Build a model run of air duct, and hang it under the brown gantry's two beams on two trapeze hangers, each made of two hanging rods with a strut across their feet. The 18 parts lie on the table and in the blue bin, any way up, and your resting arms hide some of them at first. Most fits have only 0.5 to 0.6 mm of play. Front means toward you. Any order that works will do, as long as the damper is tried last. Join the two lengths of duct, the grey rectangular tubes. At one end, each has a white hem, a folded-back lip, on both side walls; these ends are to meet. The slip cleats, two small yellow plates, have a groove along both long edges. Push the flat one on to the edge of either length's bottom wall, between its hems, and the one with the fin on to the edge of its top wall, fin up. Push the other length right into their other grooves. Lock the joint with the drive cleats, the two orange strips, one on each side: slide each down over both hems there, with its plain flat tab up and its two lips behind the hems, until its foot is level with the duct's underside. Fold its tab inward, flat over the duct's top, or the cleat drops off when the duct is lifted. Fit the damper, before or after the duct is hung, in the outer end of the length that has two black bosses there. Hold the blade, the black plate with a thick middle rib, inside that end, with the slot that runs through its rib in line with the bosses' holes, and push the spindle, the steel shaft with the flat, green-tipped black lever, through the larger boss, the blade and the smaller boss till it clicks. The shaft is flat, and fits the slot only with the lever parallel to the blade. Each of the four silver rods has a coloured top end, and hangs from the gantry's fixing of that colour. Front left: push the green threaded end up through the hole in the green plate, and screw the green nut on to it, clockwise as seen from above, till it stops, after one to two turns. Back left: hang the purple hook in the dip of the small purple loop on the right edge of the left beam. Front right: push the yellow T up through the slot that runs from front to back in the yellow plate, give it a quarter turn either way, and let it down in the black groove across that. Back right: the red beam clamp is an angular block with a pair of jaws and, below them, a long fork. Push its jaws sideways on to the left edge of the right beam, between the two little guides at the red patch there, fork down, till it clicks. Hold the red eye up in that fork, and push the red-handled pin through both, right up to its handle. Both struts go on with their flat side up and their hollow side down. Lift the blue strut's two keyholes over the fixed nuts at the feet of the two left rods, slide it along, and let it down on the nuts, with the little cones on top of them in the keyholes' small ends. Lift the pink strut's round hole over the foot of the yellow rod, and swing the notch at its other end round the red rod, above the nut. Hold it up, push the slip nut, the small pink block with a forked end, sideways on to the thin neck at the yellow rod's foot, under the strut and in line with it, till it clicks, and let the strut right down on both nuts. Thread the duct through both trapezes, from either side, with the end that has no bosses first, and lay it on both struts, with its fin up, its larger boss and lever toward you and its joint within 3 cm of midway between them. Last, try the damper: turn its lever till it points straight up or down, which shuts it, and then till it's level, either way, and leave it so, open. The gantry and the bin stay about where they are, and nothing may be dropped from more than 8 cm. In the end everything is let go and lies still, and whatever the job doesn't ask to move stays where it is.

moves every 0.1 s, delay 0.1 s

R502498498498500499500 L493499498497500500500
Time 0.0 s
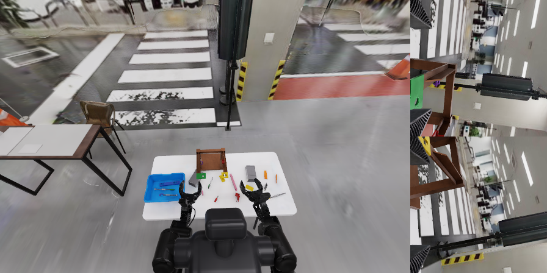C549 R567776388476500597595521523105e588768240 L472770384512490599598487487104e450770236

R504496496495500499500 L485497496495500501500
R508492493492501498500e532487495 L473493493492499502500e461489492
R510491491490501497500e538484495 L467492491489499502500e450485492
R506491491492499496500 L473490492491501503500
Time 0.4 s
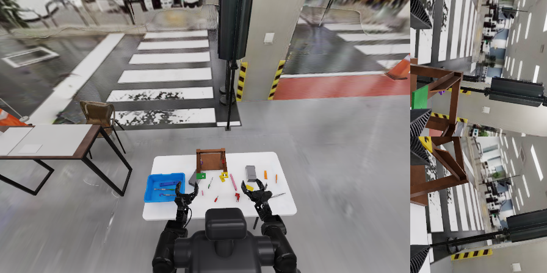C549 R570775386477510597596521520104e594765239 L464770383511501599598486489104e443768234

R508491491491500496500 L472491491490500503500
R511493490488500496500 L467494490487499503500
R510490491490500496500 L470491491490499503500e472487499
R512491491489501496500 L470492490489499503500e472488503
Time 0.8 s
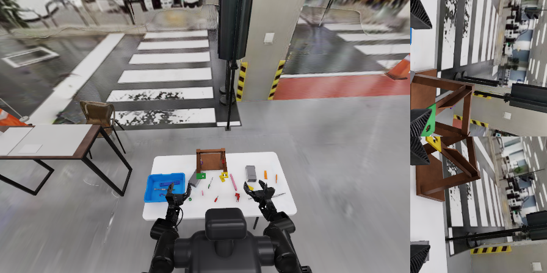C549 R573773382478526594597520517104e602762239 L453769379511518598599487491104e431763232

R514492489487501496500 L467497488485500504500
R512489494492500495500 L473493493490500504500
R514491494491501495500 L472492493490499504500
R515496489486501495500 L471498488484499503500
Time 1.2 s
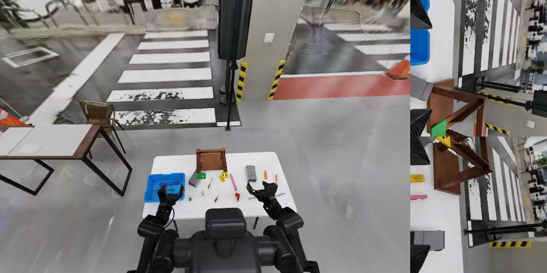C549 R577772377480543588598518513104e608761245 L442769374511537592599488493104e422760236

R520492489486501494500e525498540 L465494489484498505500
R522494491485502494500e536485538 L465495491484498506500
R523500490484502494500 L469500490483498505500e455474534
R521503490484501494500 L472502491483499504500e447456523
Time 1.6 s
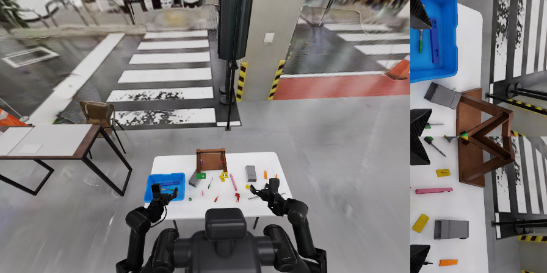C549 R585771371486566574599513508104e621755259 L431769367507562578600492497104e409756250

R518507487483501494500 L478510488481499504500
R518509487483501495500e540450516 L481512487481498504500
R517511487483501495500 L487514486481499503500
R517512487484501495500 L490514488483499503500
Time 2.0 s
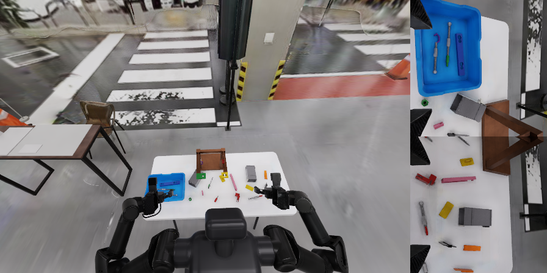C549 R591774366492582556600507504104e635740267 L424773362504581559600495500104e392738258

R512510490489501496500 L493511491488499502500
R510509493492501497500 L497510492490499502500
R507508493492500498500 L499509493491499501500
R507507494493501498500 L499508494492500501500
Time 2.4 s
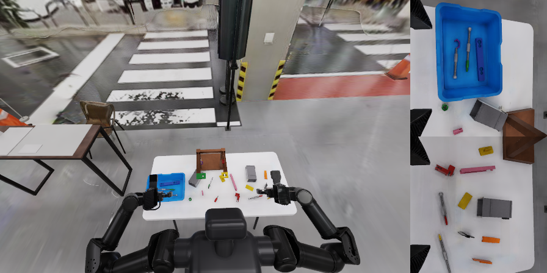C549 R595777362496590544600503503104e641728272 L423776358501589546600498502104e386727263

R506505496494501498500 L499508495493500501500
R505505496495500499500e506482505 L499506496495500501500
R506504497496500499500 L500506495495500501500
R506505495495501498500 L501507495494499501500
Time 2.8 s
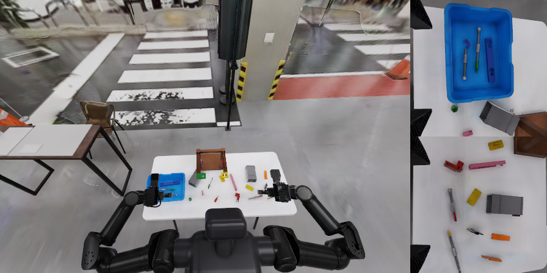C549 R597779361498592539600501503104e643722274 L423778357500592539600499502104e384721266

R504505496496501499500 L501506496495499501500
R502503498 L500504498
hold
hold
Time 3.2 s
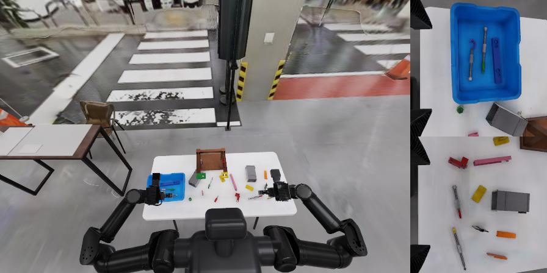C549 R598780360499594535600500502104e643719275 L424780356499594534600500502104e383718269

hold
hold
R502505502499503501460
R504510503499505502460
R507521506498510503460
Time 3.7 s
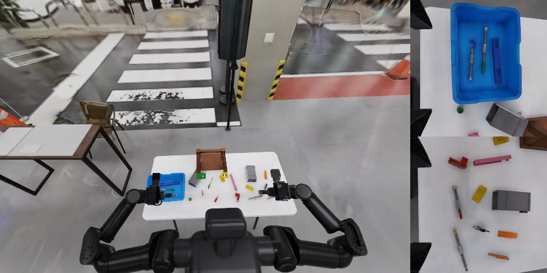C549 R599782360499594534600501499083e643719276 L424780356499594534600500502104e383718269

R507530508496514505460
R503535507495513506464
R500536507495512505474
R498530505495510504487e500498513
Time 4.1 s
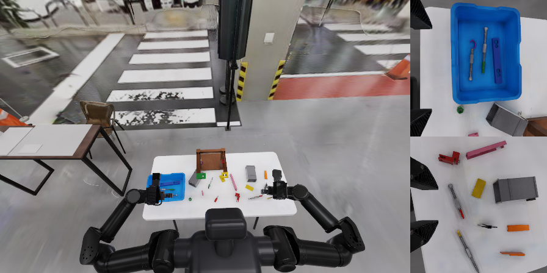C549 R600793364498595530598508482041e643720277 L424780356499594534600500503104e383718269

R493529504495508503500e495515513
R488531506495507504500
R484532506495507504500
R482529506495506503500
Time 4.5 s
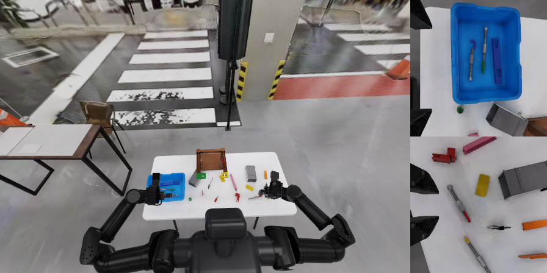C549 R596807365496597522594511468033e639729283 L424780356499594534600500503104e383718269

R477527506495504503500
R476527506494504503500
R475525506494503501500
R473524506495502501500
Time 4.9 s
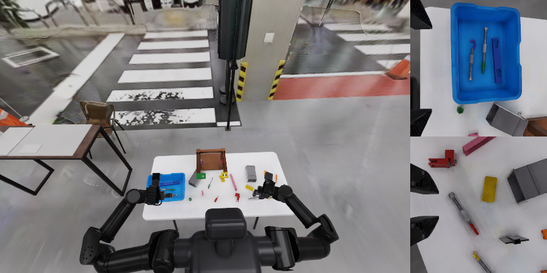C549 R588817367494599515592511462033e632741288 L424780356499594534600500503104e383718269

R471522505496501501500e482516519
R471520505495500499500e482513521
R469518505495499498500
R468517505496499499500
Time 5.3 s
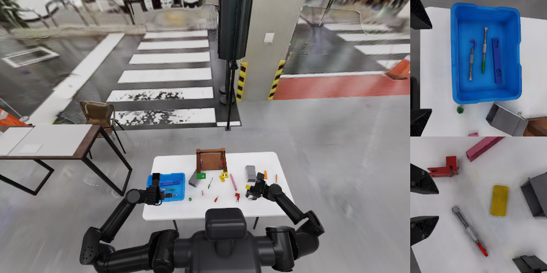C549 R577826368494600508591508460033e625748295 L424780356499594534600500503104e383718269

R481510503
R484507503498499499500e492500515
R484507504498499498500e491498518
R480507503498498498500
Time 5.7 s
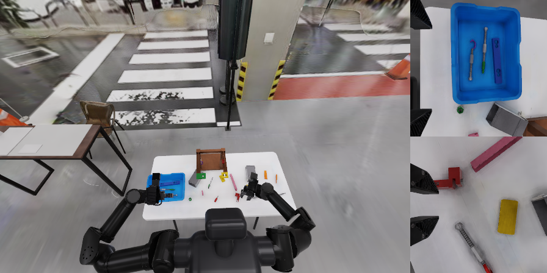C549 R568830369496600504592506461033e618752301 L424780356499594534600500503104e383718269

R484506502498498498500
R488505503
R492504503499499499500e497495512
R493503501e499492512
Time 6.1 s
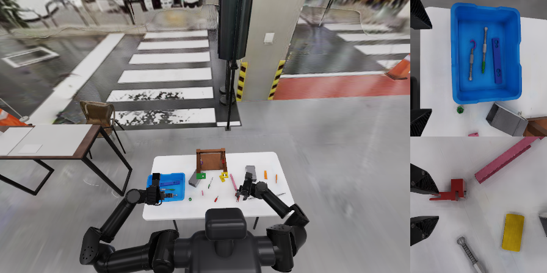C549 R561833370497600501593503462033e614753306 L424780356499594534600500503104e383718269

R495501502499499498500
R494502501
R492502502500499499500
R493502502500499498500e497495510
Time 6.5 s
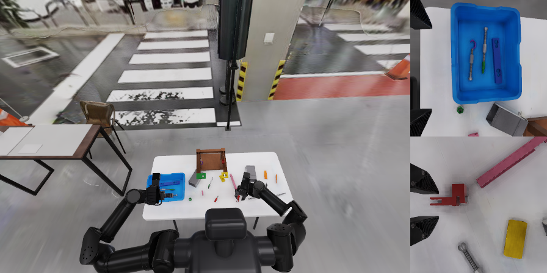C549 R559834371499600500593501463033e613751309 L424780356499594534600500503104e383718269

R495501501e500492510
hold
hold
hold
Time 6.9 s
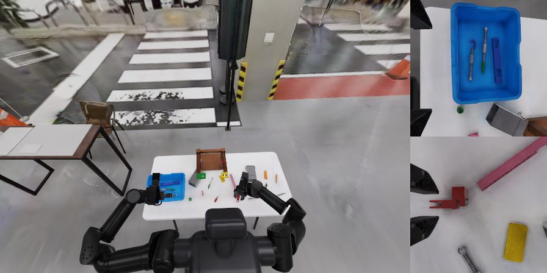C549 R558834371501600500593499464033e613750311 L424780356499594534600500503104e383718269

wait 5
R500503500
R500505500
R500510499
R500514498
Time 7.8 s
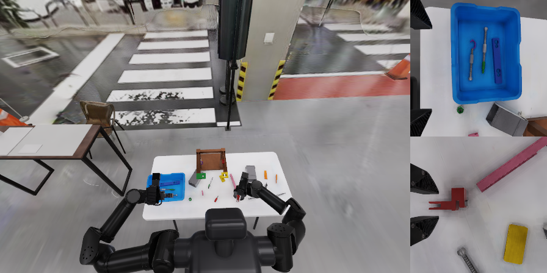C549 R557836371500600501593500464033e612750311 L424780356499594534600500503104e383718269

R500516496e499497505
R501515496499499500500e499496505
R504510499
R503508500
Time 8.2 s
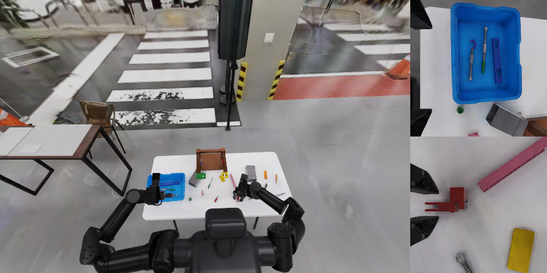C549 R557840370500600500593500464033e612750312 L424780356499594534600500503104e383718269

R500508500
R500509499
R501508499
R501508499
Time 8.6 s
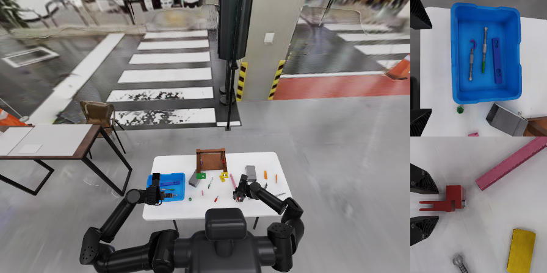C549 R557843371500600500593500465033e611750312 L424780356499594534600500503104e383718269

R501508498
R501505498499500499467e500497503
R501503498499500499467e501497503
R502501501500500500477
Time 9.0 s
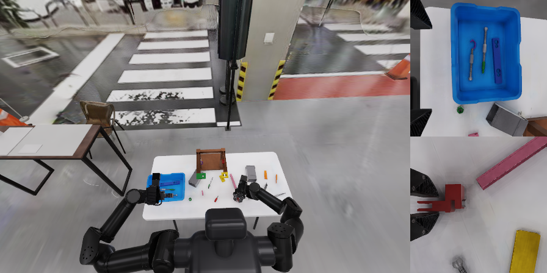C549 R557845370500600500594500465015e610750313 L424780356499594534600500503104e383718269

R503501500500500500486
R503501500500500499486
R502501499500500499486
hold
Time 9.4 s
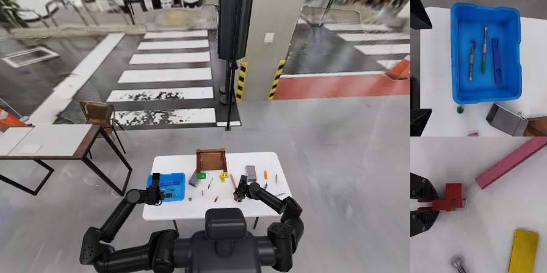C549 R557845370500600500594500465015e611750313 L424780356499594534600500503104e383718269

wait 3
R500497500
R500493500
R498483500
R496476502
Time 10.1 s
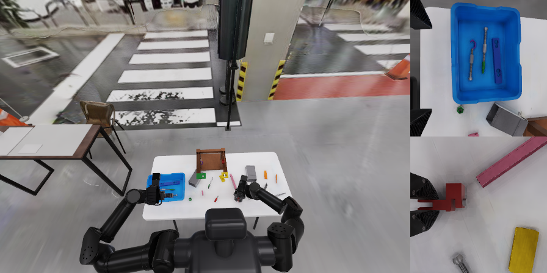C549 R558843369501600499594498465015e611749313 L424780356499594534600500503104e383718269

R486475503504498502490
R476477503507497503490
R467482501510495503490
R464487501511495503490e499502499
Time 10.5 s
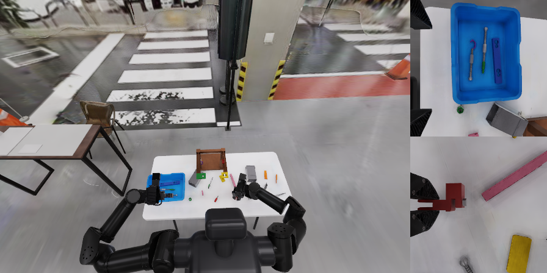C549 R552835370499600506594503467015e613749312 L424780356499594534600500503104e383718269

R465490499509495503490e497502501
R466490501510495502490
R464488505513495502490
R466490501511495503490
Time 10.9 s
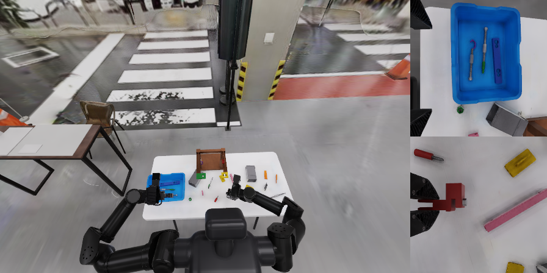C549 R540831372496598522596509474015e611750312 L424780356499594534600500503104e383718269

R466489501511495503490
R466487506514496502490
R470490502510496502490
R472490503510496502490
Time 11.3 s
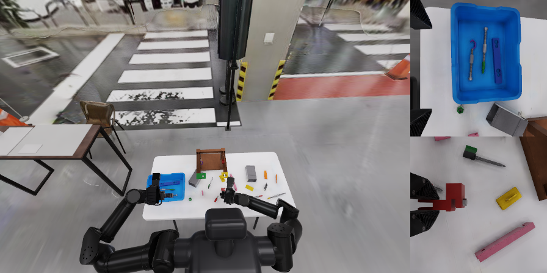C549 R527827374492592539597516482015e608754311 L424780356499594534600500503104e383718269

R471486510515497502490
R475490504510497502490
R478491504510497501490
R476485514516498501490
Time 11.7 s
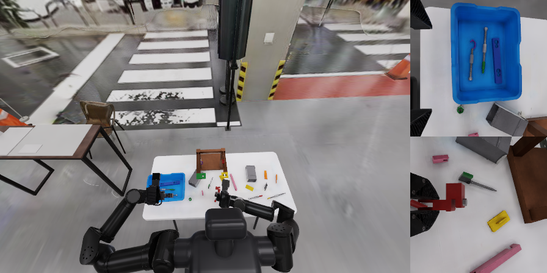C549 R518822376489584553597520489015e603757310 L424780356499594534600500503104e383718269

R473484514517498502490
R478485514517498501490
R484484519517499499490
R487484520517499499490
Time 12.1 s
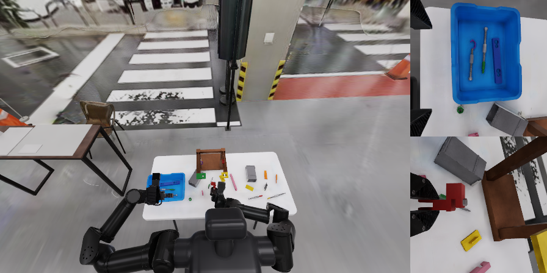C549 R509815383486567573597523497015e598760310 L424780356499594534600500503104e383718269

R492483523517500498490
R497483525517500497490
R501482528518500497490e491505498
R506481530518501497490e491505498
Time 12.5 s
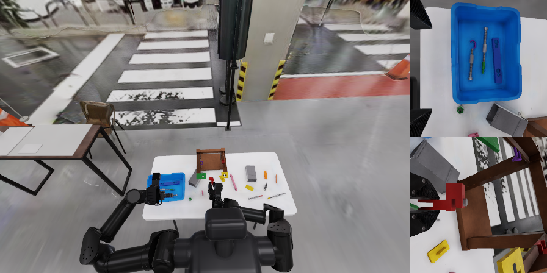C549 R505807393487546588598520504015e594762310 L424780356499594534600500503104e383718269

R512484529516503496490
R514483530515503495490
R510488522510501497490
R512488522509501497490
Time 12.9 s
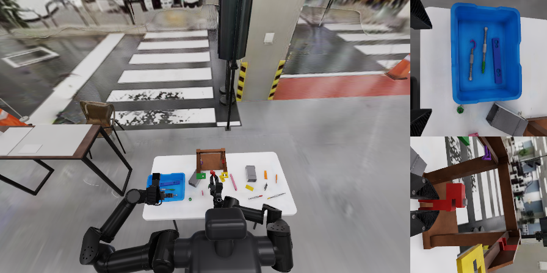C549 R509800404491526596599514505015e591763310 L424780356499594534600500503104e383718269

R517485526512502495490
R517486526511502495490
R515490521508502496490
R514490518507501497490
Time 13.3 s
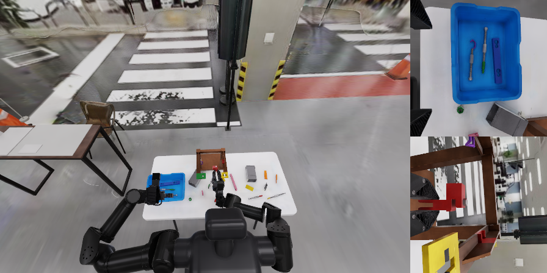C549 R516795414494511599600507505015e590762312 L424780356499594534600500503104e383718269

R513491516506501497490
R512493514504502498490
R509494511503501498490
R505494508503500499490
